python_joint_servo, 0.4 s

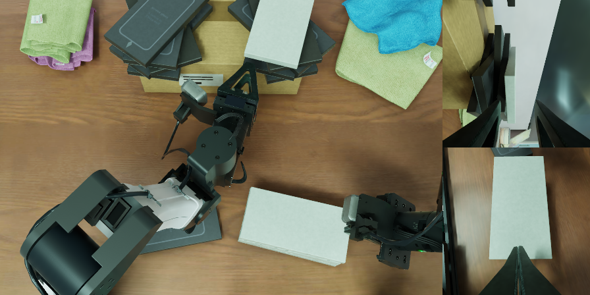R joints -20 67 42 -70 -38 -99, 171 -204 132, 15 60 -78, 97 -24 0, 0. L joints -43 112 47 66 -25 -90, 423 -31 197, 96 -29 2, -2 0 100, 38. Camera 32 11 904, 35 0 -94, 0 -100 0
right.servo_j([-0.355, 1.165, 0.727, -1.229, -0.672, -1.726])
right.gripper.move(0.000)
left.servo_j([-0.746, 1.955, 0.816, 1.156, -0.428, -1.563])
left.gripper.move(0.038)

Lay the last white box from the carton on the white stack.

right.servo_j([-0.359, 1.165, 0.732, -1.228, -0.671, -1.723])
left.servo_j([-0.739, 1.983, 0.831, 1.143, -0.439, -1.580])
